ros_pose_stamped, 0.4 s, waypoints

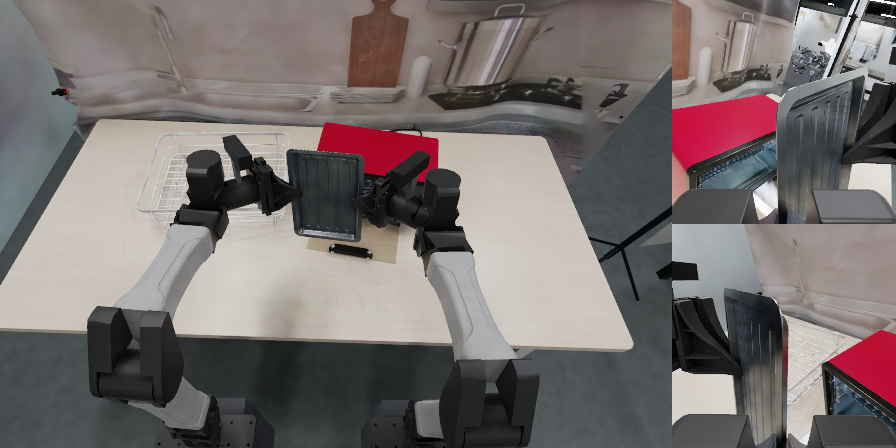R 402 -82 278, 61 77 -18, 75 -64 -19, 9. L 426 48 274, 49 -87 -12, -83 -50 24, 7. Camera -80 -25 892, 57 -2 -82, 1 -100 3
right_pose: {position: {x: 0.4016, y: -0.0818, z: 0.2783}, orientation: {x: -0.720, y: -0.265, z: -0.549, w: 0.332}}
right_gripper: {position: 0.0086}
left_pose: {position: {x: 0.4259, y: 0.0483, z: 0.2742}, orientation: {x: 0.688, y: -0.295, z: 0.526, w: 0.404}}
left_gripper: {position: 0.0067}

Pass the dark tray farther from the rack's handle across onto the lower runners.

right_pose: {position: {x: 0.3987, y: -0.0801, z: 0.2804}, orientation: {x: -0.715, y: -0.270, z: -0.549, w: 0.338}}
right_gripper: {position: 0.0000}
left_pose: {position: {x: 0.4245, y: 0.0470, z: 0.2720}, orientation: {x: 0.689, y: -0.297, z: 0.521, w: 0.408}}
left_gripper: {position: 0.0299}
